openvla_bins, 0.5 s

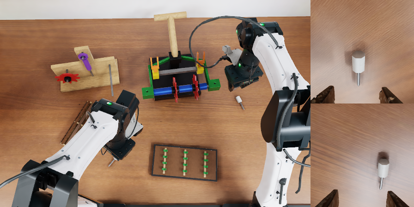R 274 -59 875, -1 50 87, 94 -28 17, 38. L -123 150 822, -10 51 85, 78 57 -25, 37. Camera 881, -2 -37 -93

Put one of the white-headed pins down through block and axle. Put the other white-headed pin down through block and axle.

128 128 128 127 128 128 107 129 127 127 129 129 128 102
